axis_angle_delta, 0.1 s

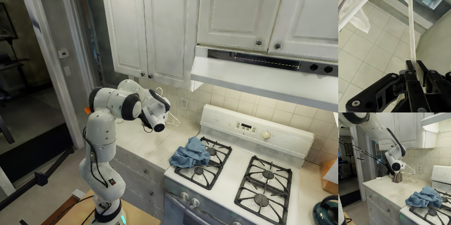R 692 178 312, 77 64 -3, -30 41 86, 7. Camera -342 -504 980, 76 39 -52, 46 -89 0

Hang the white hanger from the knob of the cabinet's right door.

position: 1.4 2.8 3.5; rotation: 0.12 -0.51 -0.85 2.3; gripper: 0.0
